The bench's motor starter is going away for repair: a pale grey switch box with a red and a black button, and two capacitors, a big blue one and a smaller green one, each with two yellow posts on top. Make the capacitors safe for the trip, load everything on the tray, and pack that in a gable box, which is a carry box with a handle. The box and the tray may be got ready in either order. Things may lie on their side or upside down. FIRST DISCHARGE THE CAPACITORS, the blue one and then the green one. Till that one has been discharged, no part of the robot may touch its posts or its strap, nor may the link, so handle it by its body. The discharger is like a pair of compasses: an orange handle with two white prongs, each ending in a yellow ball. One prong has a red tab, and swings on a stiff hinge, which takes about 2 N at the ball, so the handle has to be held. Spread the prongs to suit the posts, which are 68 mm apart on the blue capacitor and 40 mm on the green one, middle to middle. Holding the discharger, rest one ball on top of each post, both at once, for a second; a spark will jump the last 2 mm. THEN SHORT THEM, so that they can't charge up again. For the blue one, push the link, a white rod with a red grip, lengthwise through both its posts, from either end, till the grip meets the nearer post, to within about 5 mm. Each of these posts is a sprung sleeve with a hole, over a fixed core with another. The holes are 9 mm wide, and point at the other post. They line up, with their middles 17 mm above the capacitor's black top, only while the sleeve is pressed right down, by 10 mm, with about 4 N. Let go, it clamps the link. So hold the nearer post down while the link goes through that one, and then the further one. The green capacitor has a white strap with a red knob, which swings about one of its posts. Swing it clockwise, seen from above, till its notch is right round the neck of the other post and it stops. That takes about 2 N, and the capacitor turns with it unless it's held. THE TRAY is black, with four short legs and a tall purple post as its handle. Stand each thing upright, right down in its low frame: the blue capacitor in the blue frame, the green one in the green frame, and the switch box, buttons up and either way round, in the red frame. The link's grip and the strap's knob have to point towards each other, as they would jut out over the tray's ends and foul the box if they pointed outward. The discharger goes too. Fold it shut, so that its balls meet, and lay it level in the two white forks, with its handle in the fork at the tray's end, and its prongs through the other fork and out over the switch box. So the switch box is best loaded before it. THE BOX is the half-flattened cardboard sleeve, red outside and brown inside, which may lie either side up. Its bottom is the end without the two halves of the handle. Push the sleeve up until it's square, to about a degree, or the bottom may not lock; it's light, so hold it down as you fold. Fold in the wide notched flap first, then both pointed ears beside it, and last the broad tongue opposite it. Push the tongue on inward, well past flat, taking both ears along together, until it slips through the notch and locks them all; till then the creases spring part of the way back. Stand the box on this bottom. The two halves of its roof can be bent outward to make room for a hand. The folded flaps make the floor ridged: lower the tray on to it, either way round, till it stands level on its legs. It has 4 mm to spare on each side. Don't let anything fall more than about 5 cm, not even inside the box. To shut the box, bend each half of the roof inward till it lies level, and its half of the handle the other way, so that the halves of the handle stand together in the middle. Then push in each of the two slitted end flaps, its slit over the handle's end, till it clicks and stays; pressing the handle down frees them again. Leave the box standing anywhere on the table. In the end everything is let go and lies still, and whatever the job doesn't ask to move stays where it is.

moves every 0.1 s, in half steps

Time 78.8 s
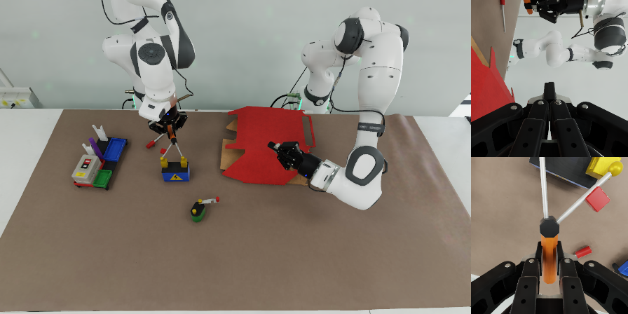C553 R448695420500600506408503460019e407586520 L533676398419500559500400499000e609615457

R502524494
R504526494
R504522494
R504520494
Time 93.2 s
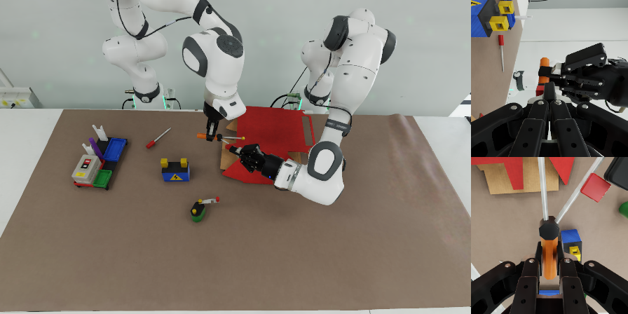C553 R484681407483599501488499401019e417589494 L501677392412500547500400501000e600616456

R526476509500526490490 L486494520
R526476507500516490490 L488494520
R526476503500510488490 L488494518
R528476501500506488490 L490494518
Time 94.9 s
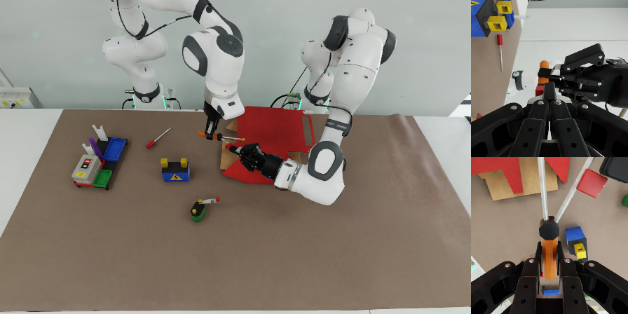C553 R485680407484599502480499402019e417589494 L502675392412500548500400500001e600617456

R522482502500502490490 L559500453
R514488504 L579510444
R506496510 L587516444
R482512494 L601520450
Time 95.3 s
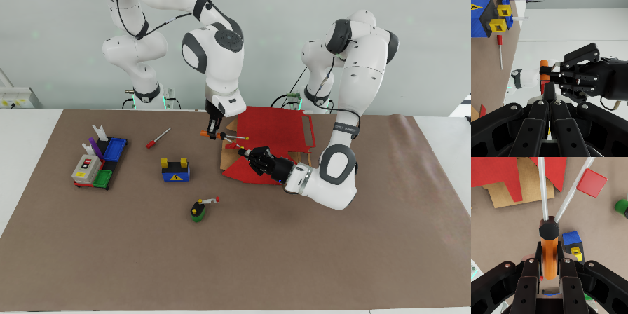C553 R487677406488599501479498402019e417590494 L510673387412499548501400500000e602618455

R463526473506500502490 L607520458
R451534461506500502490 L603518466
R443540451506498504490 L605516474
R439542445506496504490 L606516480
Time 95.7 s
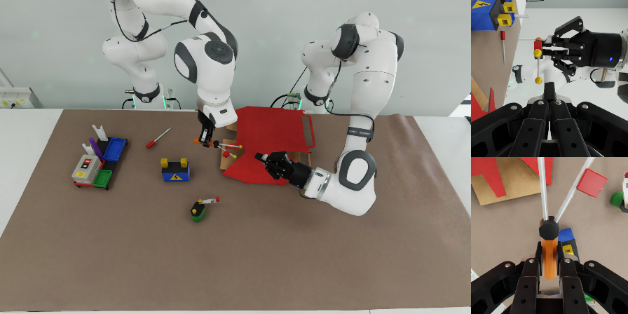C553 R481681399488599503476500403019e417590491 L523674384412498548502400499000e607619454

R441536447504494506490 L602518486
R439536443504492508490 L576518488
R435534441502492508490 L550518489
R439532443502492508490 L528518491
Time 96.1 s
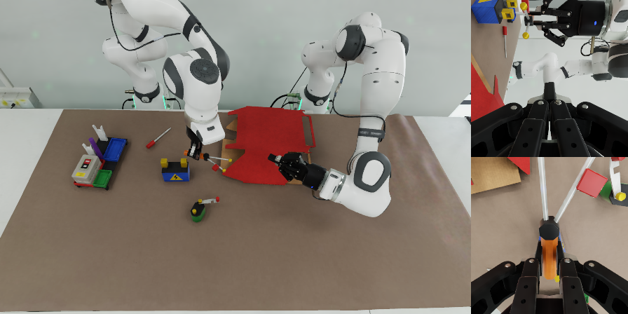C553 R473687390488599504475501403019e417592485 L532674383412498547501400498000e611619454

R435534441502492508490 L520518492496504496499
R433534441502492510490 L518518492496504496499
R437534443502492510490 L516514492
R437534441502492508490 L516514490
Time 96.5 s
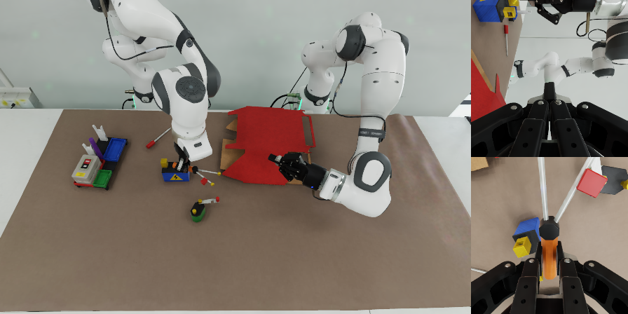C553 R464692380486599505474501403019e417595479 L532674384412499548501400498000e611619454

R439534441502492508490 L516514490
R441532445502492508490 L516514490
R455522461502492508490 L516514490
R461518469502492508490 L516514490
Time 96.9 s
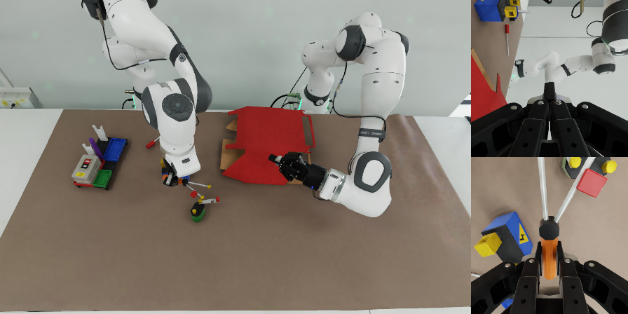C553 R457696372486599506473502404019e416598473 L532675383412500548500400499000e611620453

R467514473502490508490 L514510490
R466512477502490508490 L510506492
R466512479502490508490 L506502496
R468510483502492508490
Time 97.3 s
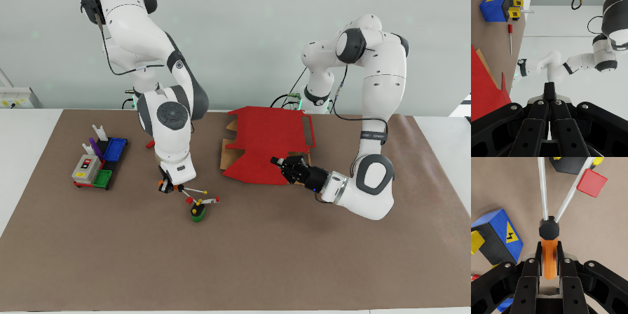C553 R454698368485599506474501404019e416600470 L534676382413500549499400500000e611621452

R472508487502492508490
R474508489502492506490
R476506489502490506490
R474506489502490506490
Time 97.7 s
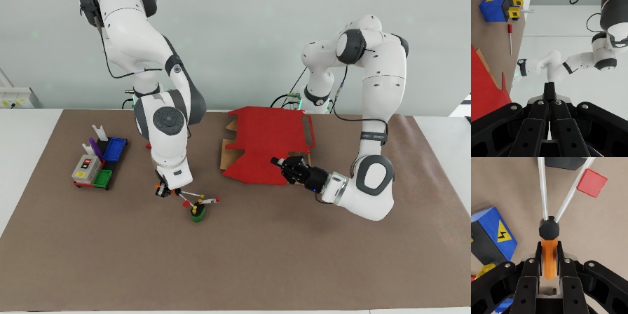C553 R452700365485599506473502404019e416601468 L534676382413500549500400500000e611622452

R476506491502490508490
R480504496502492508490
R484502502502492508490
R486500504502492506490
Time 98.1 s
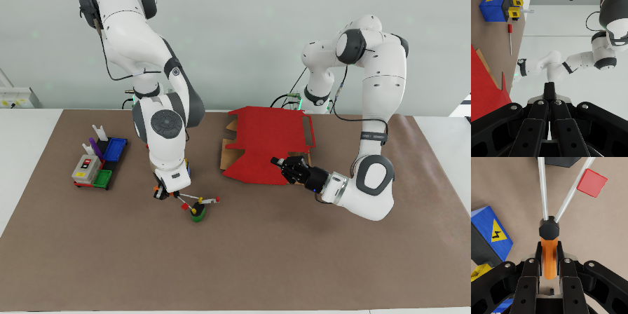C553 R451700364485599506473501404019e416602467 L534676382413500549500400500000e611622452

R486500506502492506490
R486498506502492506490
R486500506502492506490
R486500508502492506490
R486500508502492506490
R486500508502492506490
R486500508502492506490
R486500508502492506490
R488500508502492506490
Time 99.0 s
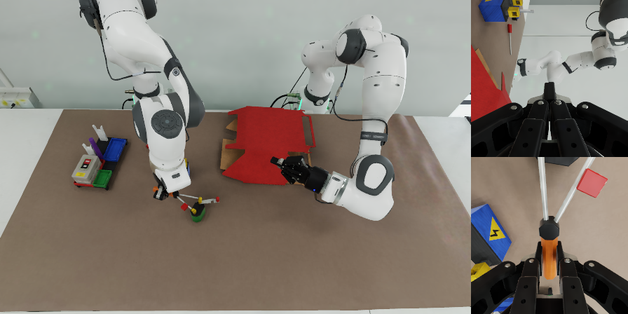C553 R450700364484598505475501403019e416602467 L534676382413500549500400500001e611622452

R490500510502494506490
R494500510
R496500512
R496500512
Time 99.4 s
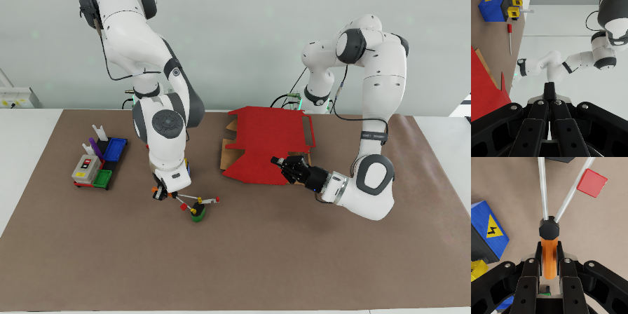C553 R450700363482598505477500403019e416602467 L534676382413500549500400500001e611621452

R498500512
R498500512
R498500512
R498500512
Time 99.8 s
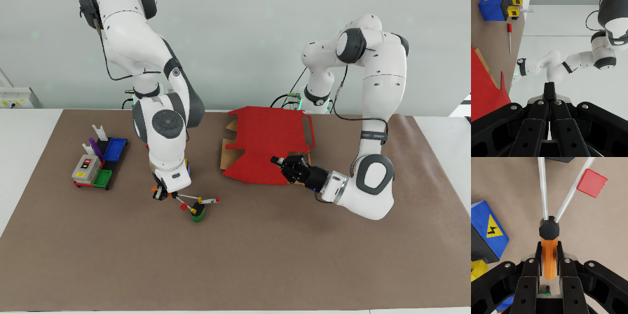C553 R450700363482598505477500403019e416602467 L534676383413500549500400500001e611621452

R498500512
R498500510
R500500508
R500500506
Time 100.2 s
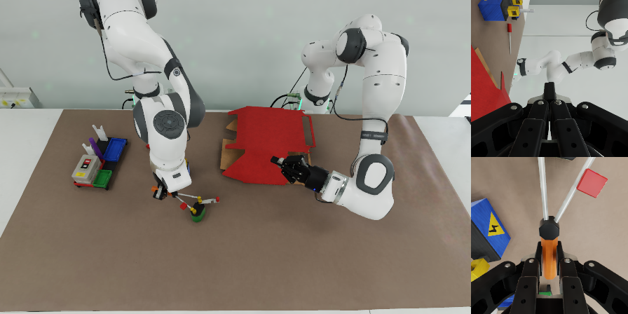C553 R449700364481598506477501403019e416602467 L534676383413500549500400500001e611621452

R500500504
R500498504
hold
R498496502
R498496502
R498496502
R498496502
R498496502
R498496502
R498496502
R500504500500498502490
R502510500500498504490
R502512498500498506490
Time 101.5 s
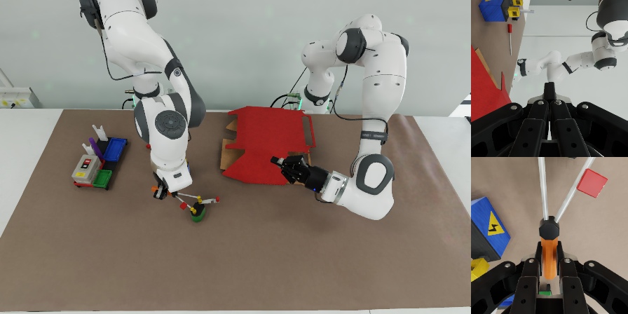C553 R449701365480598505478501402019e416602467 L534676382413500549500400500001e611621452

R504516498
R506520496
R506524496
R504526494
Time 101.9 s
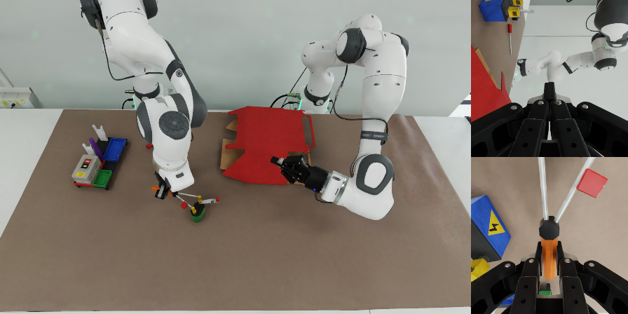C553 R449702366478597506480501402019e417602467 L534676382413500549500400500001e611621452

R506524490
R506520488
R508516486
R508514486
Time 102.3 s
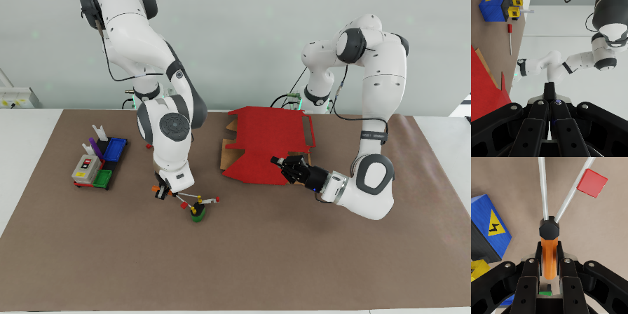C553 R449703366478597506480502402019e417602467 L534676382413500549500400500001e611621452

R508514486
R508514486
R508514486
R508514486
R508512486
R506510488
R504510490
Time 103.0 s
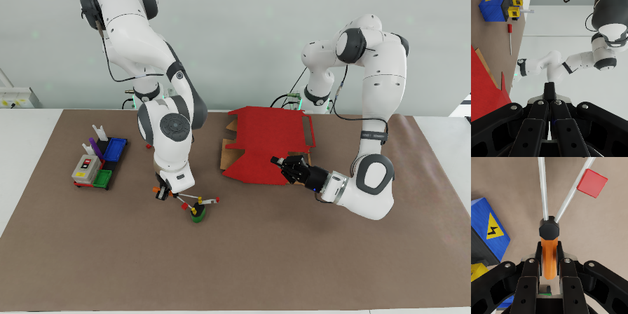C553 R449704365478597505479501402019e417602466 L534676382413500549500400500001e611621452

R502510490
R502510490
R502510492
R502510492
R502508492
R502506492
R502506492
R502506492
R502504492
R502504492
R502504492
R500504494
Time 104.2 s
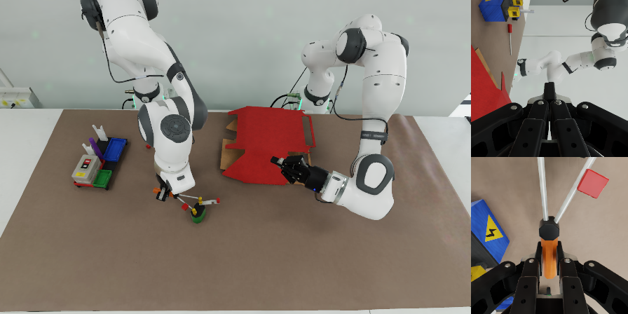C553 R450704365478597505479501402019e417603466 L534676382413500549500400500001e611621452

R500504494
R500502494
R500502496
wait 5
R500494498
R500488498
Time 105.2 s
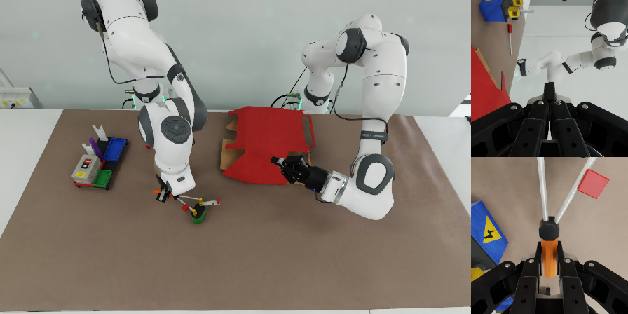C553 R450705364478597505478500402019e417603465 L534676382413500549500400500001e611621452

R500486500
R498486500
R498484502
R500484502
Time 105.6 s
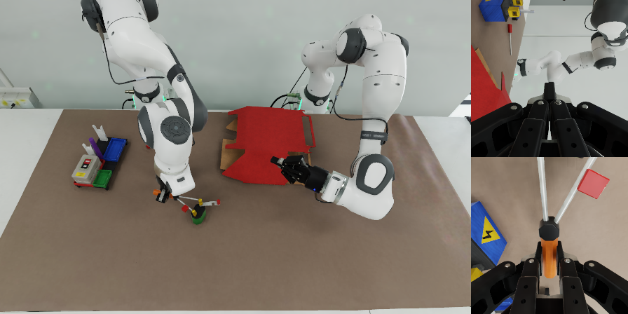C553 R450705364478598505478500402019e417604465 L534676382413500549500400500001e611621452

R502486498
R504486494
R504486496
R502486500
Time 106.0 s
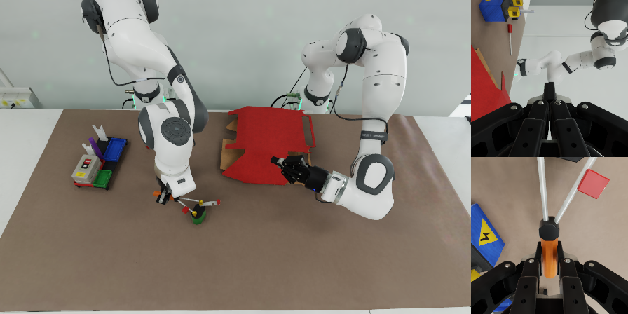C553 R451705362479598504478500402019e418604464 L534676382413500549500400500001e611621452

R500488504
R498490508
R498494508
R498498508
R498500508
R498504508
R498504508
R498502508
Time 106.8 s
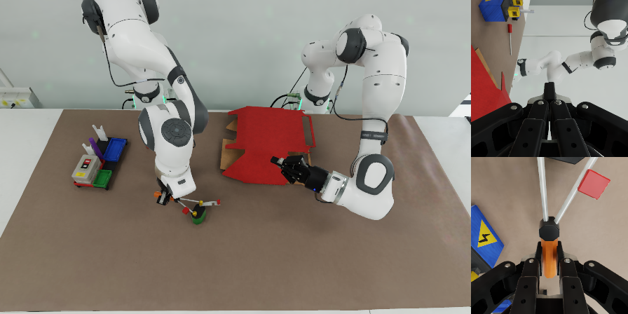C553 R451705362479598505478500402019e418605464 L534676382413500549500400500001e611621452

R498500508
R498498508
R498496508
R498496508
R498496508
R498496508
R498496506
R498496506
R498496506
R498496506
R498496506
R498496506
R498496504
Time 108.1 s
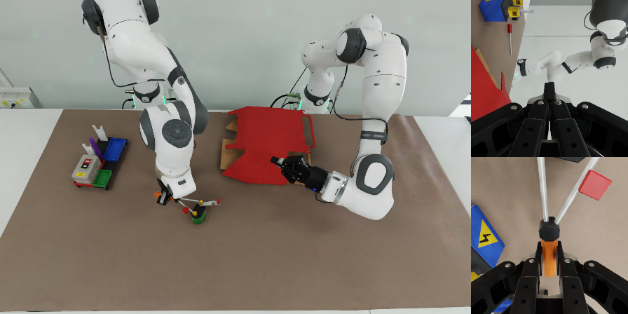C553 R451706363478597505478501402019e418605464 L534676382413500549500400500001e611621452

R498496504
R498496504
R498496502
R498496502
R498496502
R498496502
R498496502
R498496502
R498496502
R498496502
R500496502
R500496500
R500496500
R500496500
R500496500
R500496500
R500496500
hold
R500478502
R502460502
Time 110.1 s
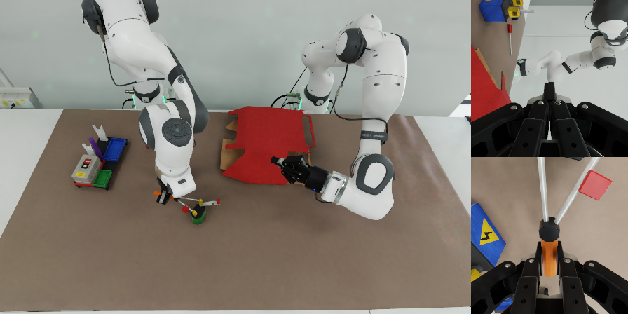C553 R450704363478597505478501402019e418604464 L534676382413500549500400500001e611621452

R512452512500494500490
R524450522500492498490
R543454539500486498490
R557460555500484500490
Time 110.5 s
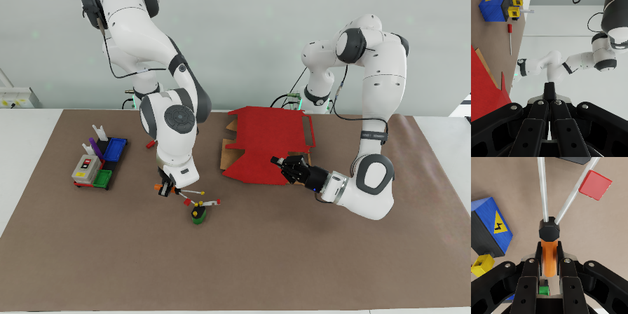C553 R453696366477597504483500401019e418601468 L534676382413500549500400500001e611621452

R561468565502482500490
R560470573502480500490
R558468573500480500490
R553470571500480500490
